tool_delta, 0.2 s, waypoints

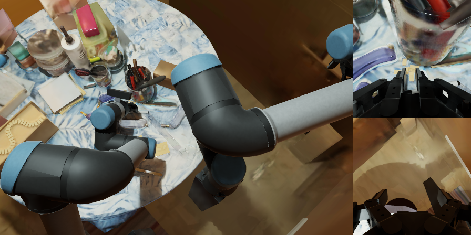R 521 768 446, 0 100 0, 4 0 -100, 85. L -212 1069 492, 14 82 56, 97 0 -24, 17. Camera 1106, 0 93 37, 100 0 0

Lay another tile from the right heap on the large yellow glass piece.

R500500500500500500500 L497501504500500500500
